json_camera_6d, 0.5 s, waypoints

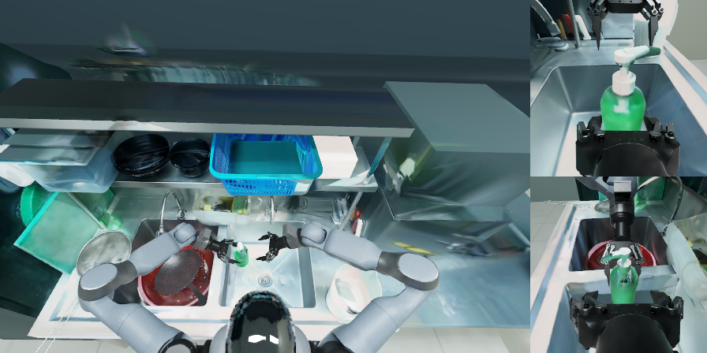R -35 337 1071, -76 37 52, 9 -74 67, 90. L -121 389 1144, 80 45 39, -9 74 -66, 72. Camera 1516, 3 -67 -74
{"right": {"position": [-0.035, 0.337, 1.071], "rotation": [-0.638, -0.559, -0.530, 0.094, -0.740, 0.666], "gripper": 0.090}, "left": {"position": [-0.121, 0.389, 1.144], "rotation": [0.594, -0.493, -0.636, -0.095, 0.742, -0.663], "gripper": 0.072}}

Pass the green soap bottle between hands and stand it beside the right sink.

{"right": {"position": [-0.108, 0.360, 1.110], "rotation": [-0.637, -0.559, -0.530, 0.095, -0.740, 0.666], "gripper": 0.090}, "left": {"position": [-0.121, 0.389, 1.144], "rotation": [0.593, -0.496, -0.634, -0.093, 0.740, -0.666], "gripper": 0.056}}
